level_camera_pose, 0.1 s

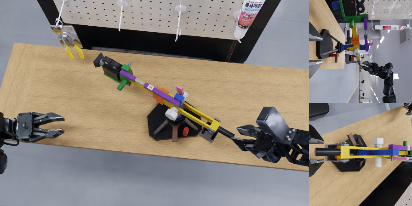R 234 824 220, -56 75 36, 54 0 84, 26. L -292 914 281, 100 -5 7, 7 1 -100, 33. Camera 1164, 0 93 36, 100 0 0
R558706305444575536554500584026 L427729320600495507507501400033

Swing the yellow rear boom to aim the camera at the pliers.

done
